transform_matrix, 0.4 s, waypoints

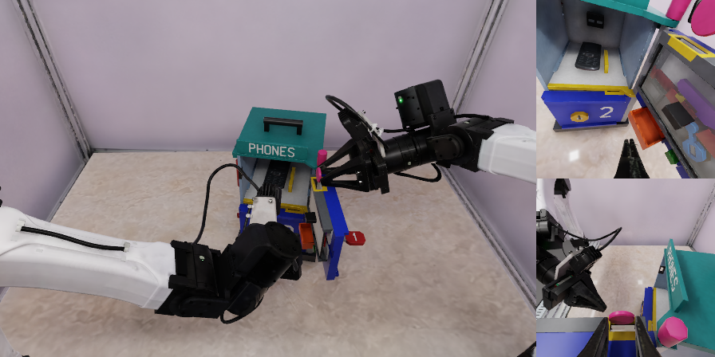R 278 -93 288, -4 95 -31, 100 4 0, 24. L 226 -23 192, 84 -40 -37, -33 -91 25, 0. Camera -174 19 664, 76 -2 -65, -2 -100 0
right matrix: -0.016 0.999 -0.041 0.278 0.312 0.044 0.949 -0.093 0.950 0.002 -0.312 0.288; gripper: 0.024
left matrix: 0.438 -0.326 0.838 0.226 0.089 -0.912 -0.401 -0.023 0.895 0.250 -0.370 0.192; gripper: 0.000

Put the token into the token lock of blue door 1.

right matrix: -0.021 0.999 -0.037 0.279 0.312 0.042 0.949 -0.094 0.950 0.009 -0.313 0.277; gripper: 0.019
left matrix: 0.437 -0.325 0.838 0.226 0.084 -0.914 -0.398 -0.023 0.895 0.244 -0.372 0.192
